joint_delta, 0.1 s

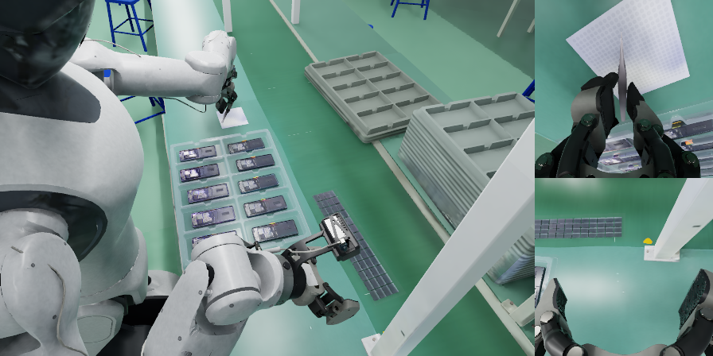R joints -70 -50 83 -136 -56 26 80, 448 -231 260, 79 15 -60, 16 -99 -3, 121. L joints 9 -80 168 -67 169 -14 -77, 329 613 47, 0 0 -100, 93 -37 0, 7. Camera 270 -493 845, 13 67 -73, 98 -19 0

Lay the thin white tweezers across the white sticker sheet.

L523537491602497552521493
